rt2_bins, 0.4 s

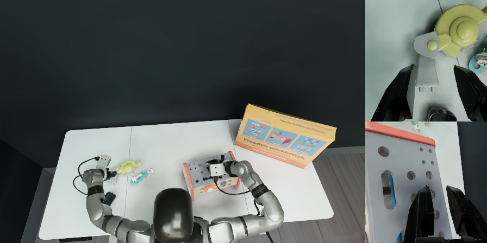R 290 -137 199, 39 69 -61, 83 2 55, 21. L 329 343 81, 44 -21 -87, -31 -95 8, 45. Camera -96 -23 1140, 56 -1 -83, -5 -100 -2

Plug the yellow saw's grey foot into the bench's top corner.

0 128 128 128 128 128 128 191 128 128 128 129 129 127 109
